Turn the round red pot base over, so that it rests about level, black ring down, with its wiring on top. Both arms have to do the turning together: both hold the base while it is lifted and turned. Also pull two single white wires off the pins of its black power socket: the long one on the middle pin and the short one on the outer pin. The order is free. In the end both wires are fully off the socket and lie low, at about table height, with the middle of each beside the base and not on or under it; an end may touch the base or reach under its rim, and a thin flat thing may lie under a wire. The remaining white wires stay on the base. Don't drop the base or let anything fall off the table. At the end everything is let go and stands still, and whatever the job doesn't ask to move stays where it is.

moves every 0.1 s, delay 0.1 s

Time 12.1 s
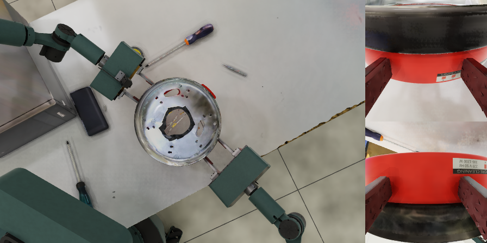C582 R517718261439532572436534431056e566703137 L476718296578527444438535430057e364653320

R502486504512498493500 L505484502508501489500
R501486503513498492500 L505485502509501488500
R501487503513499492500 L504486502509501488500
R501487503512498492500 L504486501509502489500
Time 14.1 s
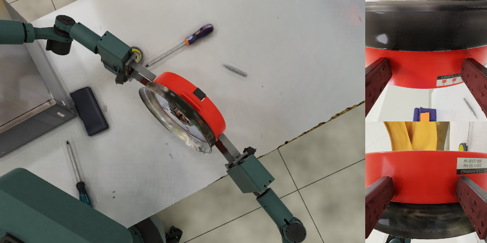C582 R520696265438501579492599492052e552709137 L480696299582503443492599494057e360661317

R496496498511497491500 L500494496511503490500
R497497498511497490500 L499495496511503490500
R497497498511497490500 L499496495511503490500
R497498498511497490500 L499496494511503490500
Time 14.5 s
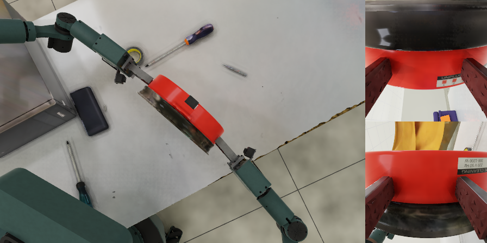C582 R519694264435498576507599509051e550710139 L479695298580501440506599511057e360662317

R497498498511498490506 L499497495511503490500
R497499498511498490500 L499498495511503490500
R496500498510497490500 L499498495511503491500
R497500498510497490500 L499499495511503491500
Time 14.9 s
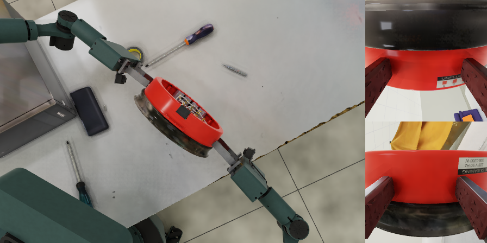C582 R519693263432496573522594525051e549710140 L478694297578501437521594527057e361663316

R497501498511498490500 L499499495511502491500
R497502498510498490500 L499500495511502491500
R497502499510498489500 L499501495512503491500
R497502499510498489500 L500502495512503491500
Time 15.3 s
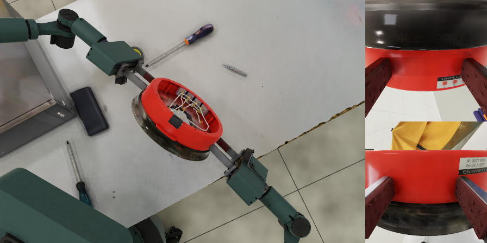C582 R518694262429496570535585540050e549710142 L478694297576502435534584542057e362663316

R498503499510498490500 L500502496511502491500
R498504500510498490500 L500502496511502491500
R498504500510498489500 L500503496512502491500
R498504500510498489500 L501504496512501491500
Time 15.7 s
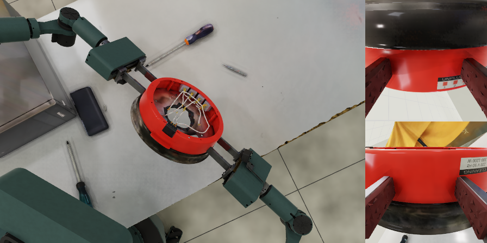C582 R517696261426498567546571553050e549710143 L478696296575504434545570555057e363664316

R499505500510499489500 L501504496511501491500
R499505500510499489500 L501504497511502491500
R499505501510498489500 L501505497512502491500
R499506501510499489500 L501506497512501491500
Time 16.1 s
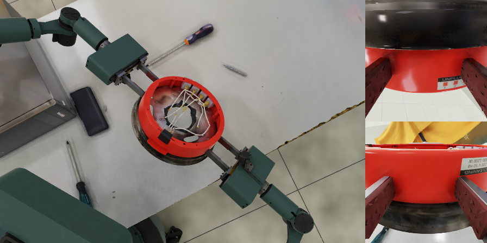C582 R517698261425501566556553563050e549710144 L478698296575506434554552566057e363665315

R499506501510499489500 L501506498511501491500
R499507501509499490500 L501506498511501491500
R500507502509499490500 L502506498511501492500
R500507502509500491500 L502507498510501493500
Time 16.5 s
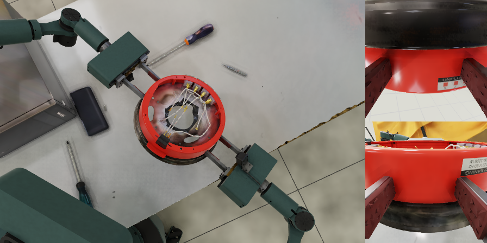C582 R517701261424504565562534571050e550710145 L478701296575508434560532573057e363667314

R500507502508500492500 L502507498509501493500
R500507501507500493500 L501508498508501494500
R500507501507499493500 L502508498508501494500
R499508501506499493500 L502508499507501495500
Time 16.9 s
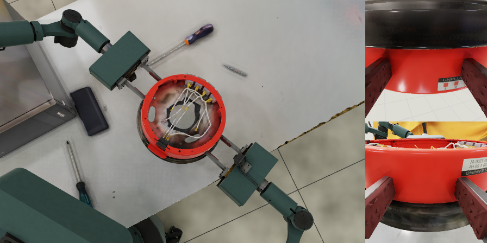C582 R518705262425506565565517574050e549710145 L479704297575511435563516576057e364668314

R500508502505500494500 L501508498506501496500
R500507501504500495500 L501508498506501497500
R499507501503500496506 L501508498505500497506
R499508501503500496500 L501507498504500498500
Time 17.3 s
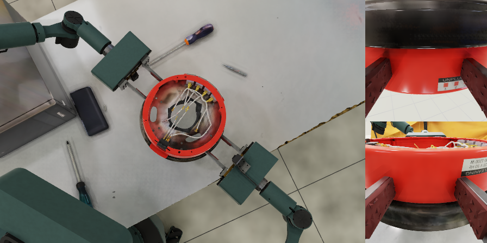C582 R519708262425509566566506575049e549711146 L479707297576513436564505577057e365670313

R499508501502500497500 L501508498503501499500
R499507501501499498500 L501507498502501499500
R499506500500499498500 L501506498502500500500
R499502500 L501503498
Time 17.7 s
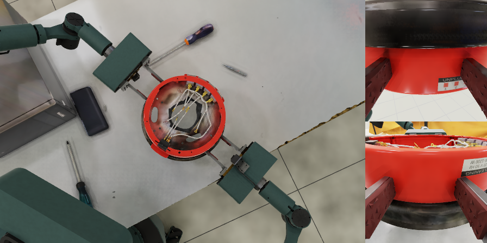C582 R519712262425511566566502575049e548711146 L479711298576515437564501577057e365671312

L501501498
L500500498
L500499497
R498499500 L501499498
R498499500 L501499498
L500499498
L500499498
L501499498
L501499498
L500500497
L500499498
L501499498
R499501500 L501502498
R498504500499500499500 L500504498
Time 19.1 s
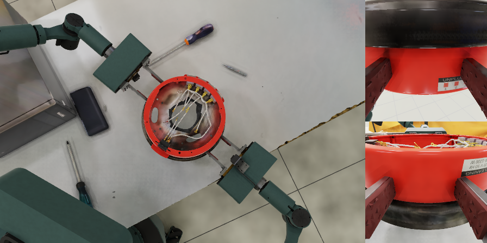C582 R519712262425511566566502575049e549711146 L479712298576515437564500577057e365671312

R498505500 L500505497501501501500
R499505501 L501505498
R499506501499500499500 L501506498
R498506500 L500506497501501500500
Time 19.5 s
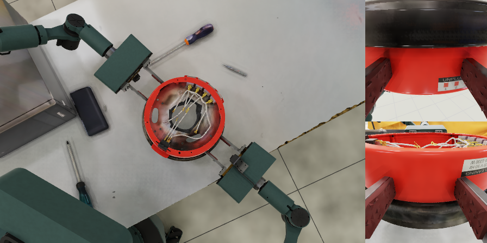C582 R519715262426513566566502575049e549711145 L479714298576517437564500577057e366671312

R498506500 L500506497501500501500
R498506500499500499500 L501506498
R499506500 L501507498501501501500
R499506500 L501507497
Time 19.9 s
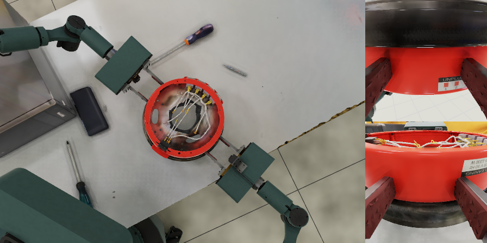C582 R519718262426516566567502575049e548711145 L479717298575519437564500577056e366672312

R498506500500499499500 L500506498501501501500
R498506500 L500506498501500502500
R499507500499500499500 L501506498501500502500
R499507500 L501507498502501501500
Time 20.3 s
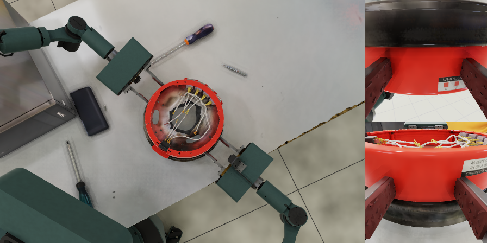C582 R519721262426517565566502575049e548711145 L479721298575522437564500577056e367672311

R498506501499500499500 L500507497502501501500
R498506501 L500506497501500501500
R498506500499499499500 L501506498501500502500
R499506500 L501506498
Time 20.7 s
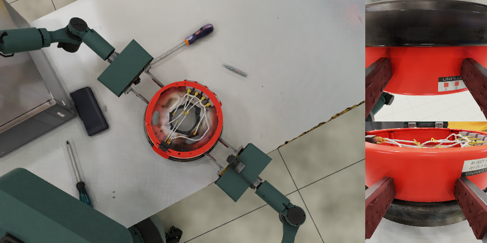C582 R519725262427520565566501575049e548711145 L479724298574526438564500577056e368672311

R499506500499500498500 L500506497501501501500
R498506500 L500506497501501501500
R498505500499500498500 L501505498502501502500
R499505501 L501505497
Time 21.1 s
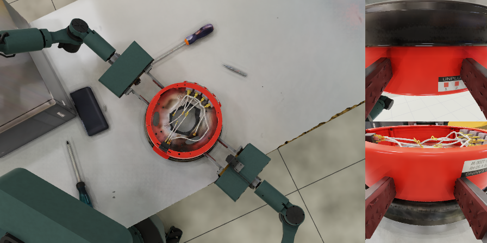C582 R519728262427523564566502575049e549710145 L479727298573529439564500577056e369672311

R499505500499499499500 L501504497501500501500
R498504500498499498500 L501504498501500501500
R499503501 L500504498501501502500
R499503501499500499500 L500503498
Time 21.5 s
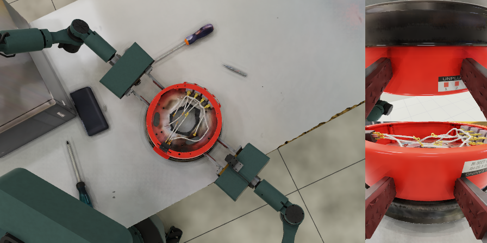C582 R519730262427526564566502575049e550710146 L479730298572533439564500577056e369671311

R498503500499500498500 L501503498502501501500
R498503500 L501503497502500502500
R499503500499500499500 L501502497501500502500
R499502500498500499500 L501502498501501501500
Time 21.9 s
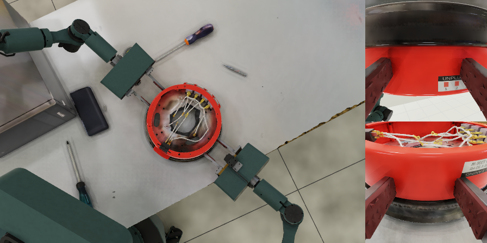C582 R519732262428529563566501575049e550710145 L479732298571537440564499577056e369670312

R499501500499500498500 L501501498502501502500
R498501501499500498500 L501501498
R498501501499499498500 L500500498502500502500
R498501500499499498500 L500500497
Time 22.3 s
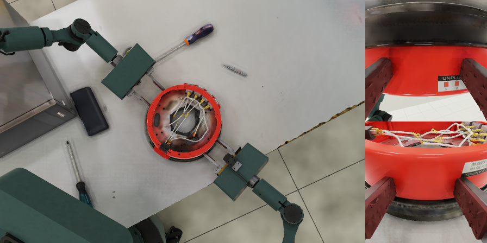C582 R519733262429533563566501575048e551710145 L479733298570541441565499576055e370669313

L501499498501501502500
R499500500 L501500498502501502506
L500500498502500502500
R499501500 L500500499502500503500
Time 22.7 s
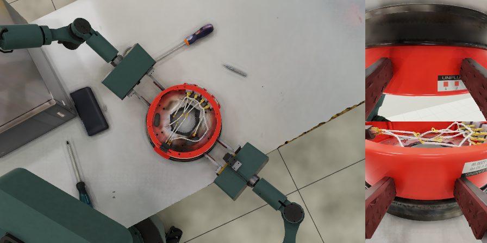C582 R519733262429534562566501575048e552710146 L479733298569545443564499576055e369667314

R499501500499500500500
R499501500 L500500499
R500501500499500500514 L500501499500500501514
R500501500500500500512 L500500499501500501505
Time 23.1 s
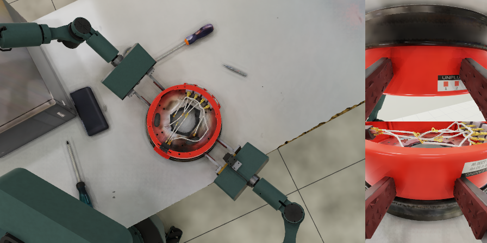C582 R519733262429534562566501575052e552710146 L479733298567547443565499576058e369665315

R500500500500500500500 L500500500
R500500500500500500500 L500500500
R498500500
hold
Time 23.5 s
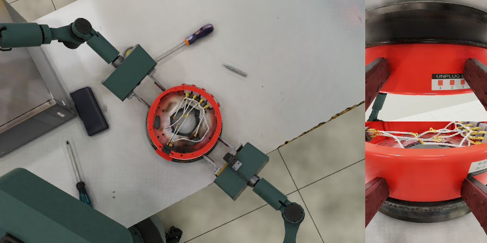C582 R519733262430534562567501575061e552709146 L479733297567548443565499576061e369665315

R501498499500500500511 L499497501500500500511
R502497498500500500511 L497495502500500500511
R503491496500500500505 L496485503503504500462
R504486496 L495477504506508501460
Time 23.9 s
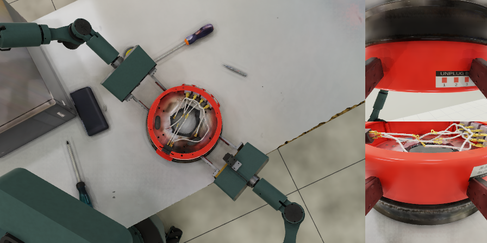C582 R519732262429534562566501575072e553709146 L478732296566548442566499575064e370663316

R503480497500500500460 L498469502510514502472
R501475498500500500460 L501466499514518502490
R494476500500502499460 L506471494516521502495
R488480501500504499460 L509478490518523502500
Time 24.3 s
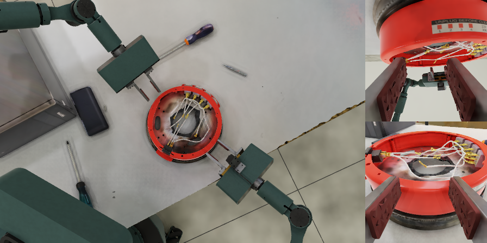C582 R519723261430534562567502574034e555709144 L478719297552559438581490558031e376650319

R481487500500506499472 L511489485518524502500
R476493499499508499490 L513496484517523503500
R473498498498509498500 L514500483517522503500
R471500498498509498500 L514501483517523502500
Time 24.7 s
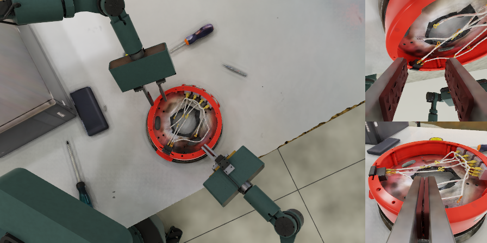C582 R512719261437536569574502567000e551709140 L482715291528576441596483524030e394638316

R470500498499509498500 L514501483517523502500
R470499498499510499500 L513501483517522503500
R471499498499510499500 L513500483517522503500
R470499499499509498500 L514500483517523503500
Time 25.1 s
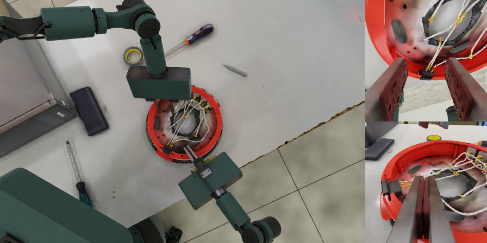C582 R499719260448540576583502556000e539711135 L488716284508590456598485487030e412630305

R472501499499509499500 L513504485516521502500
R475502498499508499500 L512507486514518502500
R482505498499506499500 L509510489510513502500
R487505499499504500500 L506512492507510501500
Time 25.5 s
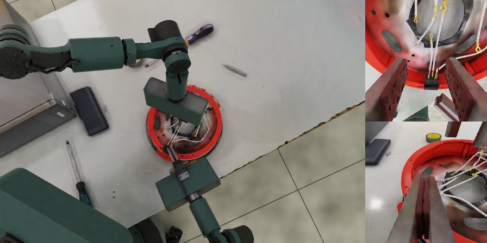C582 R488720259459542581589500545000e521710131 L493718278495597476591494458030e426627292

R493505500 L502512496504505500500
R498504500e484496497 L501510500
R500503500e487497498 L500505499
hold
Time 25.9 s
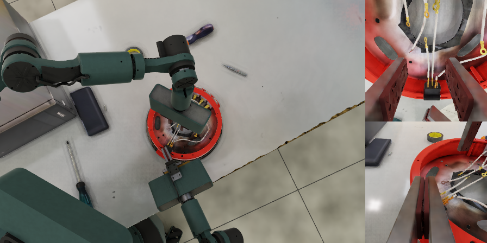C582 R485721259460542581590501544000e514708130 L494722277493598482588497452030e429628288

hold
hold
hold
R500502499 L500505499500500501479
R501505498 L500509498500500501479
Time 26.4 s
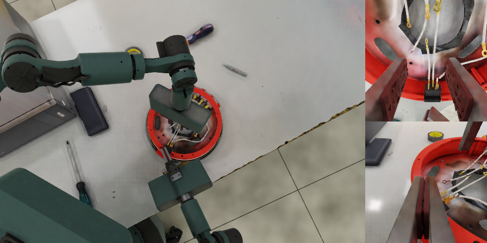C582 R485721259460542581590501543000e513708129 L494722277493598482588497452024e429629288

R501507497 L498515495500500501492
R502507497 L498518494501499501500
R501507497500499499500e494498497 L499516495
R500507498e491498498 L499513496
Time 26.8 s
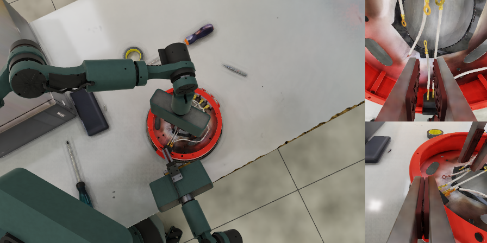C582 R486724258460542581590500544000e513708128 L494728275492598482588499452010e430632286

R500506498498500500500 L499509498
R500505498 L499506499
R500505498 L500503499500500501490
R500505498499499500500 L500501500500500501490
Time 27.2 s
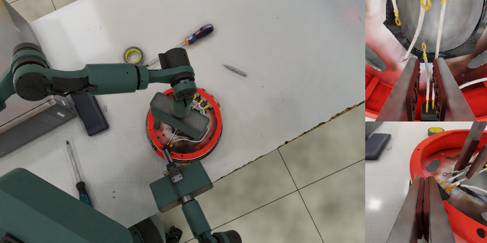C582 R485725258460542581590500544000e511707128 L493731274492598483588499453006e430634285

R500506497498499499500
R500507497e490498500
R500506498e489497500 L501500501
R499504498 L501500502
